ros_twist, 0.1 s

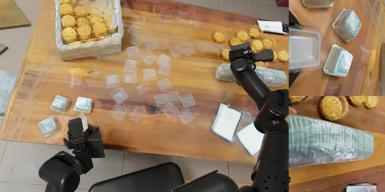R 420 -712 54, -29 -58 -77, -90 44 1, 105. L 457 177 14, 70 -8 -71, -11 -99 0, 66. Camera 204 145 990, 28 -28 -92, -39 -91 16

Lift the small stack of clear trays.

right_twist: {linear: {x: 0.012, y: 0.036, z: 0.128}, angular: {x: 0.02, y: 0.02, z: -0.01}}
right_gripper: {position: 0.105}
left_twist: {linear: {x: 0.001, y: 0.001, z: 0.028}, angular: {x: 0.00, y: 0.00, z: 0.00}}
left_gripper: {position: 0.063}
